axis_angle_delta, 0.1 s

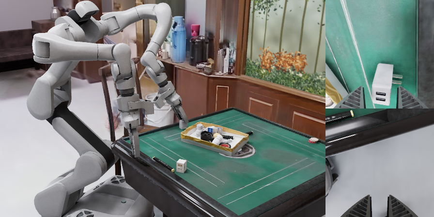R 446 -390 150, 14 -4 -99, 62 -78 11, 22. L 447 247 51, 41 24 -88, -72 67 -15, 45. Camera 1032 -1661 847, -33 88 -34, 94 35 0

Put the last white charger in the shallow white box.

right position: 0.0 0.0 0.0; rotation: 0.30 0.77 -0.56 0.1; gripper: 2.3
left position: 0.0 0.0 0.0; rotation: 0.21 0.86 -0.46 0.1; gripper: 4.3
